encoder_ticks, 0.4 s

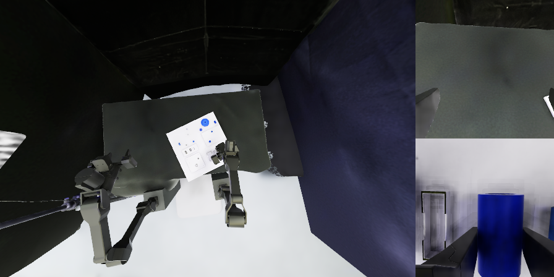R joints -12 85 44 -40 -6 -30, 259 -290 31, 19 6 -98, 31 -95 0, 28. L joints 0 70 74 -44 -1 0, 354 251 291, 78 1 -63, 1 -100 -1, 86. Camera 295 -185 918, 9 -2 -100, -17 -98 0
1907,3010,2552,1597,1981,1707,28,2045,2844,2894,1552,2036,2044,86

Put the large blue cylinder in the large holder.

1938,2968,2594,1516,1987,1737,0,2045,2844,2894,1552,2036,2044,86
